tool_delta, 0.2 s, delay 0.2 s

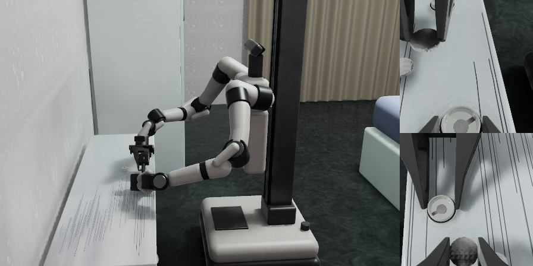R -244 775 1701, 3 67 -75, -100 0 -3, 18. L -220 814 1645, -3 45 89, 100 0 3, 28. Base. Camera 826, 0 34 94, 100 0 0

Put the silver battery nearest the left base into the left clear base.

R508490514501501499497 L500500500500500500495 B500500500
